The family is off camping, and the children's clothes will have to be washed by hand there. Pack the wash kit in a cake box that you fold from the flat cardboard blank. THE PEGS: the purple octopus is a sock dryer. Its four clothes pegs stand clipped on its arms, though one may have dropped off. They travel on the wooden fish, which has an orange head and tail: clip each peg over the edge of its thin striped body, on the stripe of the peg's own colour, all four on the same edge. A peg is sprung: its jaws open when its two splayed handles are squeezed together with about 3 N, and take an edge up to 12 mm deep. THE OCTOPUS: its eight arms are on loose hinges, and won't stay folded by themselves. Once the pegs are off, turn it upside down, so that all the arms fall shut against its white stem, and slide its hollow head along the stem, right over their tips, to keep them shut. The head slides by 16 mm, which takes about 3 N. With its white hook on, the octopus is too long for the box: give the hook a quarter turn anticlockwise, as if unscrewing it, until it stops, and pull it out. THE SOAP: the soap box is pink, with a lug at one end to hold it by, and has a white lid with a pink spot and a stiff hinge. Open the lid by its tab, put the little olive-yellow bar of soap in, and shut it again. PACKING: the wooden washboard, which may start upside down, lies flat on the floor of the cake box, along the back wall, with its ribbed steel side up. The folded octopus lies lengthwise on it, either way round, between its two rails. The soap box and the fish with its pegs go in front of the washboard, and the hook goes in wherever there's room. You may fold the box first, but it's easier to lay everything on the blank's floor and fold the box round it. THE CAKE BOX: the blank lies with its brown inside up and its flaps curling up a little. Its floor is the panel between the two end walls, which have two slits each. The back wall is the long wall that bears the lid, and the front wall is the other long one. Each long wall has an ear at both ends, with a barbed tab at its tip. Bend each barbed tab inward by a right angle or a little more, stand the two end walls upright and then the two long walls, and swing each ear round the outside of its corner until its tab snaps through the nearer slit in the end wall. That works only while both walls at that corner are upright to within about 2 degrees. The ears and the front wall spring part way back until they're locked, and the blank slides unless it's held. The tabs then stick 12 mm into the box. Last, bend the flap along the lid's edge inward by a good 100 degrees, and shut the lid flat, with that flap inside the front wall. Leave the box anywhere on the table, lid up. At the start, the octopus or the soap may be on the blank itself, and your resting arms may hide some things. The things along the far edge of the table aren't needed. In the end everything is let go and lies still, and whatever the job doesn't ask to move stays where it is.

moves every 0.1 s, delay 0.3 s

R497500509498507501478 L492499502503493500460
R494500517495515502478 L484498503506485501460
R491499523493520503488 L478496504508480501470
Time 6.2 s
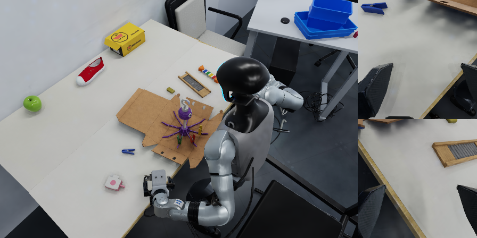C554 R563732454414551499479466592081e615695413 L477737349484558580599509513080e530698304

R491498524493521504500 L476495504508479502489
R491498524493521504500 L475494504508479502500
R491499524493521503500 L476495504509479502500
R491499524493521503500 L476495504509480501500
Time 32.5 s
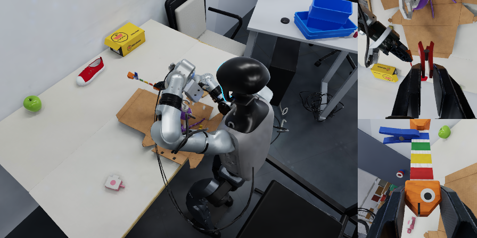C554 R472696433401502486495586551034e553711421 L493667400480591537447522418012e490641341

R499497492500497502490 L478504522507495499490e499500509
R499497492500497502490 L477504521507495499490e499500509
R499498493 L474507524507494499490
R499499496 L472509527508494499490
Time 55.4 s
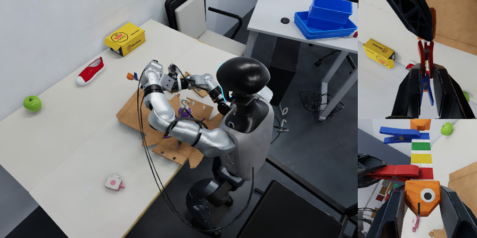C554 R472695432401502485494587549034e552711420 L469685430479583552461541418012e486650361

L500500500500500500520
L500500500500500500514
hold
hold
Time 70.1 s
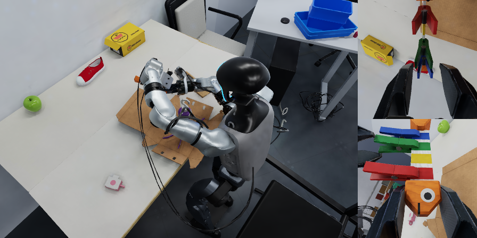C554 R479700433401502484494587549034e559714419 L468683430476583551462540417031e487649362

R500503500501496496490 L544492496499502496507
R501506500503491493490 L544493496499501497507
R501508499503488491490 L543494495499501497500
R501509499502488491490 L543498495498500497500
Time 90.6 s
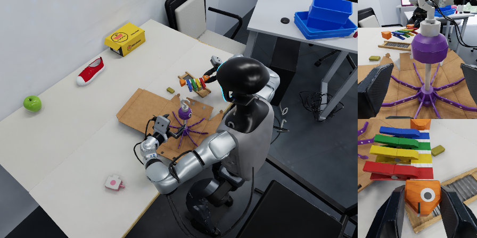C554 R530720468415548478476501597034e596690439 L498706398559511580581501441079e487681323

hold
hold
hold
L507501507
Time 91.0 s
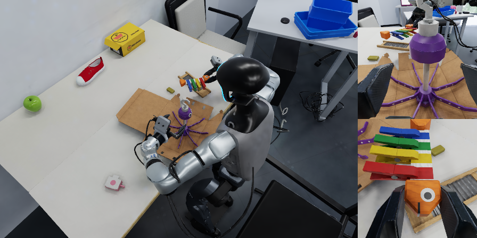C554 R530720468415548478476501597034e596690439 L498706398559511580581500441079e487681323

L513502515500501500500
L513502513
L512502512500503501500
L511502512
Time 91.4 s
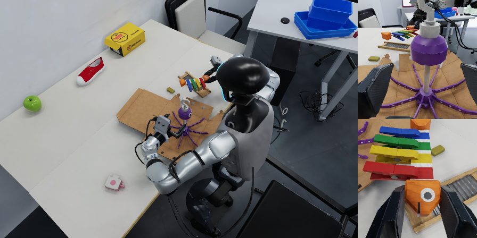C554 R530720468415548478476501597034e596690439 L499706400558510581581499442079e487682324

L512502513
L509502509499502501500
L508501508
L507501507
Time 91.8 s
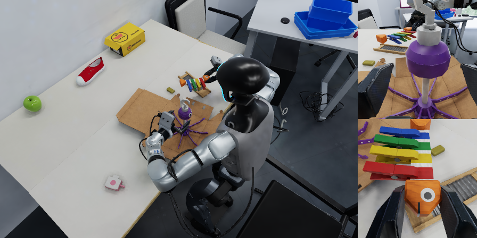C554 R530720468415548478476501597034e596690439 L503707404560509580580499440079e486684326

L507501507
L507501507
L507500507
L506500506
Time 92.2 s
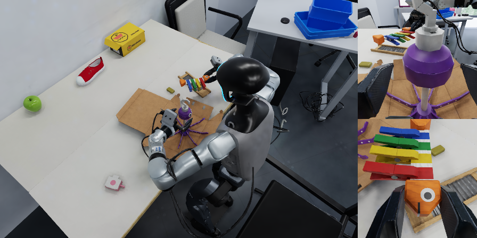C554 R530720468415548478476501597034e596690439 L505707407560510579580498440079e486685328

L505500505
L504500504501501501460
L503499502501501501460
L502499502501501501475
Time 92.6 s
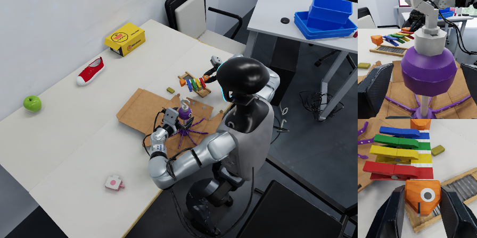C554 R530720468415548478476501597034e596690439 L507708409560510579580498440079e485686329

L502499501500501501483
L502499501500501501483
L502499501500501501483
hold
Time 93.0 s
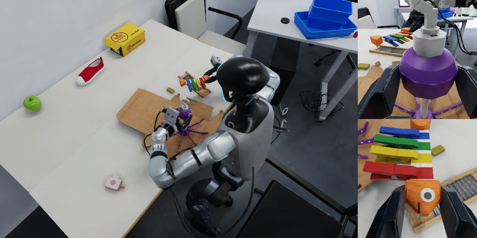C554 R530720468415548478476501597034e596690439 L507708409560510579580498440057e485686330

hold
hold
hold
L500485501502500502490
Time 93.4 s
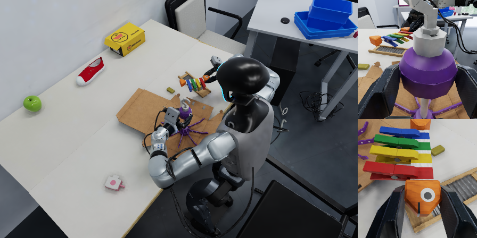C554 R530720468415548478476501597034e596690439 L508708409561511579579498439057e485685330

L499470501503500503490
L498460502504500503490
L497466504508499507490
L496477505512498513490
L494486506515497517490
L494489506516498519490
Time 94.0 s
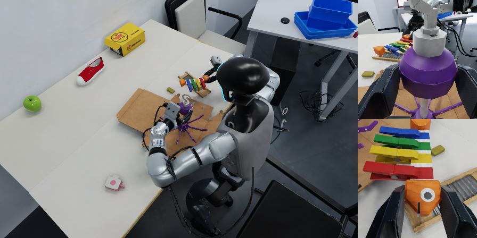C554 R530720468415548478476501597034e596690439 L507699410561512579579504439057e484681329

L493492506516498519490
L493495506516497519490
L492494506516497519490
L493494505516497519490
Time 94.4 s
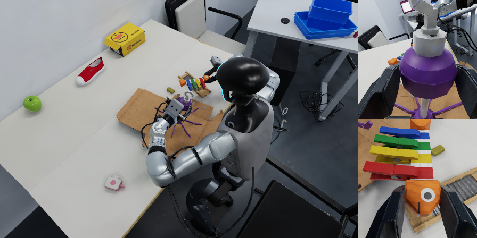C554 R530720468415548478476501597034e596690439 L506695412557511581577528443057e484680329

L492494505515497519490e502511500
L492495504515497519490e503511500
L490493503515497520490
L489492502515497521490
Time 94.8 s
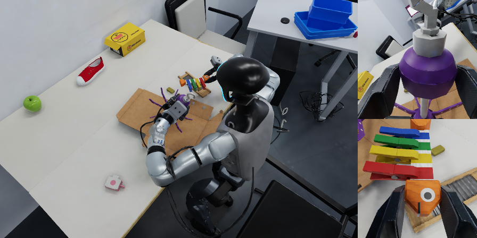C554 R530720468415548478476501597034e596690439 L505694413553509584570551450057e484682330

L489494501514497520490
L489495500514497520490
L488495499513496520490
L488496498513496520490
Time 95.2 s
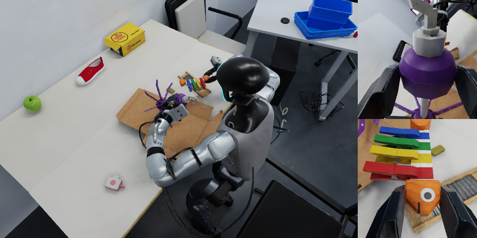C554 R530720468415548478476501597034e596690439 L502694414548507587554576463057e485685330

L488496498513496520490
L487496498513496520490
L487495497513497520490
L487495497513497520490
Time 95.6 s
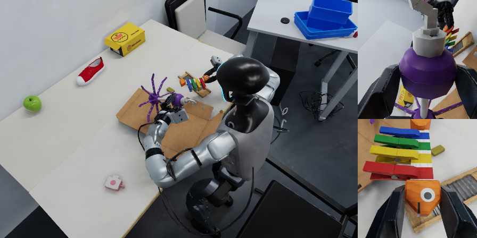C554 R530720468415548478476501597034e596690439 L499694414544506590535591477057e485685329

L486496497512496520490e504507497
L486496497511495521490e504507496
R495498486501494500490 L486494496511495519490
R490496471501488500490 L486493496510496518490
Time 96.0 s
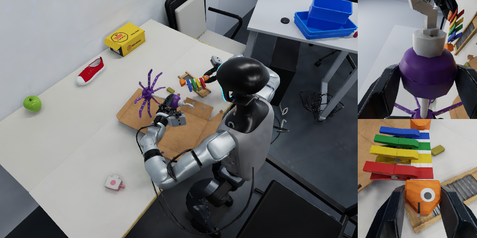C554 R530720468415548478476501597034e596690439 L495693413540503592512599491057e486686328

R488495464501485500490 L488495496508497515490
R488497461500484499490 L487496496507496514490
R487499460500484499490 L487497495507496514490
R488500461501485499490 L486496496507495514490
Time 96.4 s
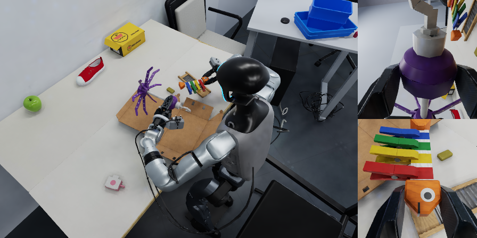C554 R528719464416548474470500595034e596690439 L492693412536502593492600501057e487688327

R487503462501485499490 L487496495507496514490
R487507460501484499490 L487495495508495515490
R487507462501484499490 L487496495507496514490
R488511461501484499490 L487495495507496515490
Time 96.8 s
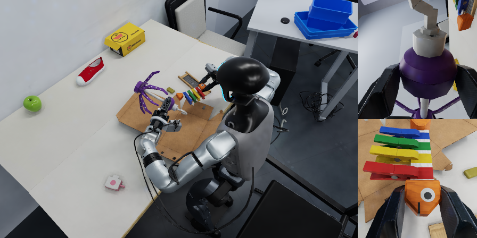C554 R524718449424549457451499587034e595690439 L489694411533501594473596508057e488688326

R488513460501484499490 L486495495507496515490
R488514460500484499490 L486496495507495515490
R489516461501484499490 L486496494507495514490
R489519461501484499490 L486495494507495515490
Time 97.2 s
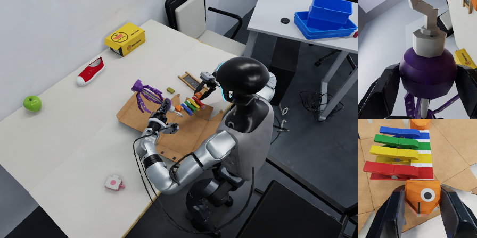C554 R519721436433550445436498576034e592692440 L485694409530500595457589513057e489688324

R489521460501484499490 L486495494507496515490
R493514473501489499490 L490495496506497511490
R494516474501489499490 L489496494505496510490
R492518470501488499490 L487496493505496512490
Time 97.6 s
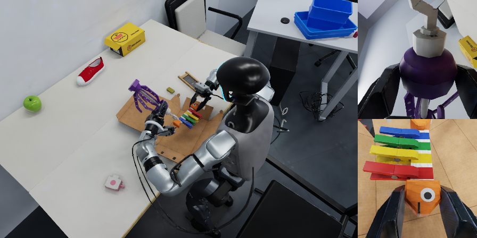C554 R514726423444551434423498564034e585697440 L482694408526499596442580517057e490688323

R490521465501485500490 L486496492506496514490
R494517474501489499490 L488495494505496511490
R497510485501493500490 L485497491505495514490
R499503492500496500490 L482496489506494518490
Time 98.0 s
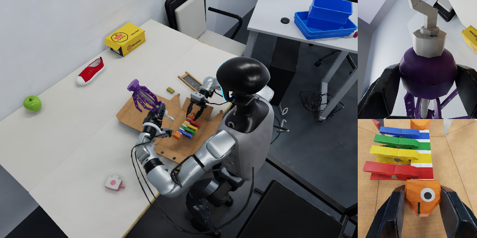C554 R511731414454552428415498553034e579701439 L479694406524497597432571519057e490688322

R499499494 L479497487506494521490
R499499494 L481496488506494519490
R498498494 L483496489505495516490
R498498494 L488496492504497511490
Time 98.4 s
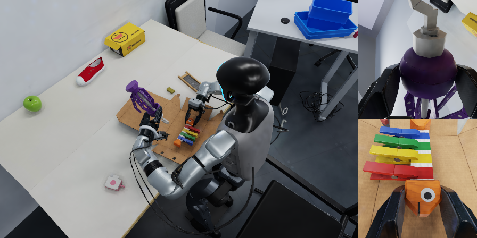C554 R511735410459553426412499548034e576703438 L475694403520496598421558519057e491688321

R499499496 L490496493503497509490
R500500497 L491497494503497508490
L490496493503497509490
L489496493503497509490
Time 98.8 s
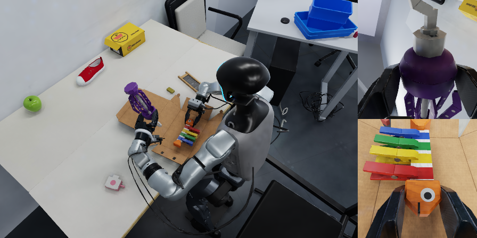C554 R510735409460553425412499547034e575703438 L471694400517495598412543518057e492689320

L489497493503496509490
L491497494503497508490
L494497495502498505490
L496496497502498503490
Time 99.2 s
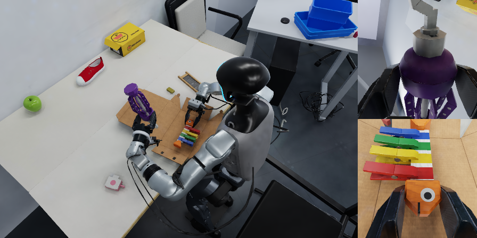C554 R510735409460553425411499546034e575703438 L468695399516495599408535517057e492689320

L497496498
L497496498
L497496498
L498497498
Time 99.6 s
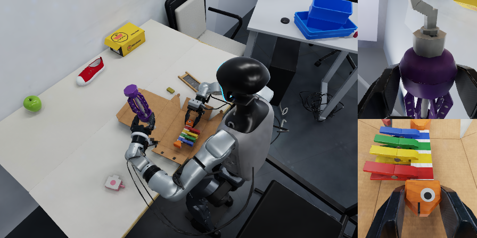C554 R510735409460552425411499546034e575703438 L467695398515494599406531516057e492689319

L498498499
hold
L494500496501499506490
L490500492503497511490
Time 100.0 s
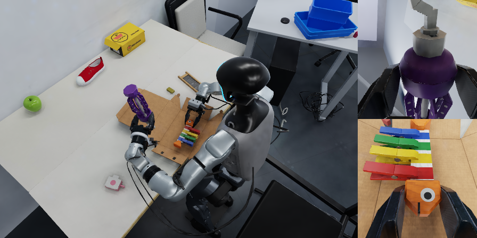C554 R510735409460552425411499546034e575703438 L467694397514493599406529515057e492689319

L488501491503497514490
L493500495502498510490
L494502496501498508490e497494501
L494500496502498507490e496493501
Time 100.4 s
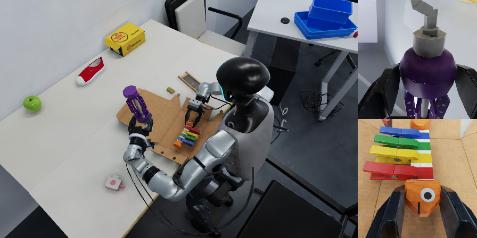C554 R510735409460552425411499546034e575703438 L464694396512492599403522514057e492689319

L493501495502498507490
L493502495502498506490
L493501496502498507490
L495502497501499507490
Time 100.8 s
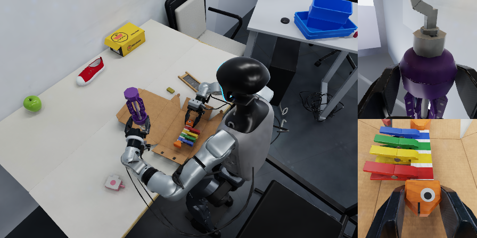C554 R510735409460552425411499546034e575703438 L462694394511492599401511511057e492689320

L497502499500499504490e497496502
Le497494501
hold
hold
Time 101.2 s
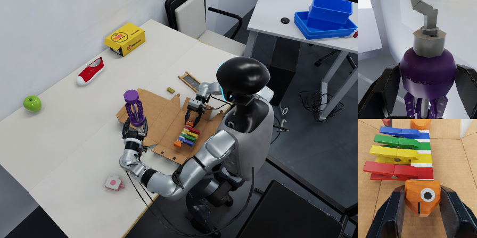C554 R510735409460552425411499546034e575703438 L460694392509490599400502510057e492689320

hold
hold
hold
hold
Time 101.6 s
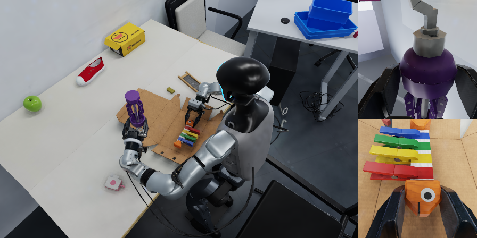C554 R510735409460552425411499546034e575703438 L460695392510490599401502510057e491688320

hold
R499504500
R498508500
R498510500
R499510501
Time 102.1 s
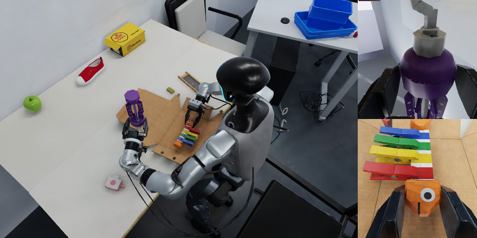C554 R510735408460552425411499546034e575703438 L460694392510490599401502510057e491688320

R500509501
R500510501
R500509501
R501508501
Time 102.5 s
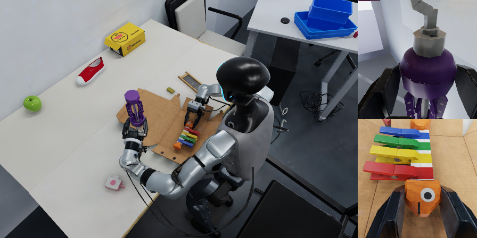C554 R510738408461552424411499545034e574704437 L460694392510490599400502510057e491688320

R501506501
R501504500500500499514
R501504500500500499513
R501503500500501499509
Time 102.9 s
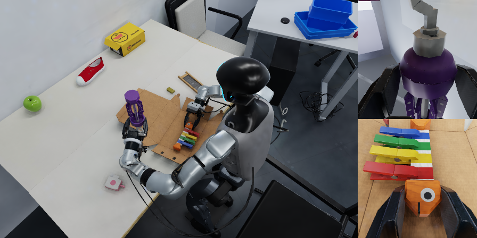C554 R510740408461552424411498545034e574705436 L460694392510490599400502510057e491688320

R501502501
R501502501
R502503501
R502502501
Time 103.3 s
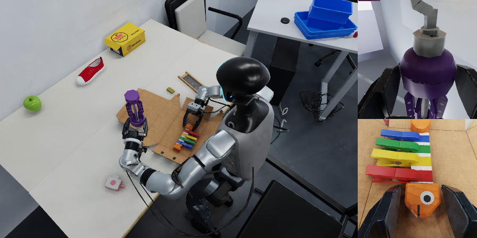C554 R509740408461552424411498545045e573705436 L460694392509490599400502510057e491688320

R502502501
hold
hold
hold
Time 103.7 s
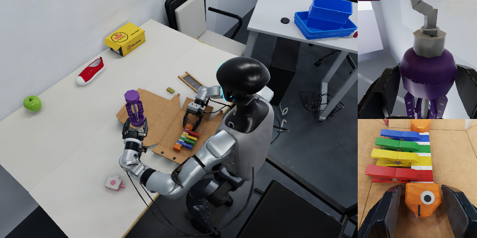C554 R510741408460552424411499546045e574705436 L460694392509490599400502510057e491688320

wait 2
R501481504500503500500
R502462508500506499500
R503460514499513499500
R503470516498518499500
R503481520499522500535
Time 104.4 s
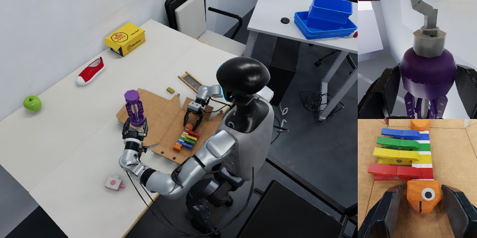C554 R510740409460554425411499546045e574705437 L460694392509490599400502510057e491688320

R503484523499522500535
R503486524500522500521
R502486525500523500500
R503488525500523500500
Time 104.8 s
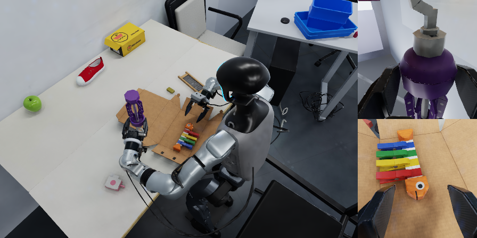C554 R513730416446555436424501565068e584699439 L460694392509490599400502510057e491688320

R504489526500522500500
R504491526500522499500
R504492527500522499500
R505494527500523499500
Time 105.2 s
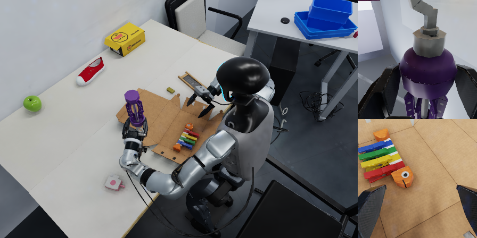C554 R515727424432556454445502584080e592697438 L460694392509490599400502510057e491688320

R506495527500523499500e510506490
R506495527500523499500
R506496527500523499500
R508498527501523498500
